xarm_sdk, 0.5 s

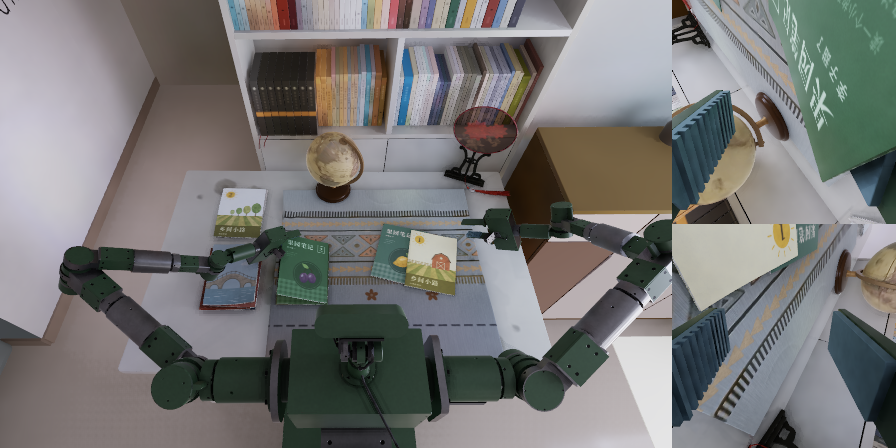R 530 -408 96, 41 74 -53, 25 47 85, 56. L 503 192 91, 57 -65 -51, -6 59 -81, 54. Camera -191 36 1191, 56 1 -83, 0 -100 -1
right.set_servo_cartesian([530.3, -407.9, 96.3, 122.0, 0.5, 151.5])
right.set_gripper_position(551)
left.set_servo_cartesian([502.6, 192.5, 90.5, -122.3, 17.2, -149.4])
left.set_gripper_position(532)

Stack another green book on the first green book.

right.set_servo_cartesian([531.0, -405.9, 96.7, 121.8, 0.3, 151.4])
right.set_gripper_position(536)
left.set_servo_cartesian([502.0, 188.0, 91.2, -122.2, 17.1, -149.8])
left.set_gripper_position(848)
